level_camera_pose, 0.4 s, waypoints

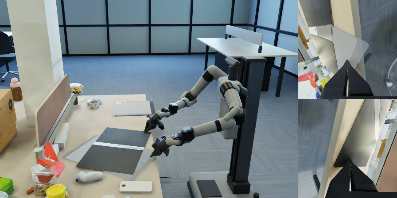R -23 822 1628, -65 66 -38, -58 -75 -31, 0. L 14 822 1330, -67 73 14, 72 68 -15, 0. Base. Camera 834, 0 34 94, 100 0 0
R494705657435566462442425469000 L503706582433573514572568485000 B500500500

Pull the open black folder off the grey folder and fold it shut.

R489705658438569463439428467000 L504707583435574514573567485000
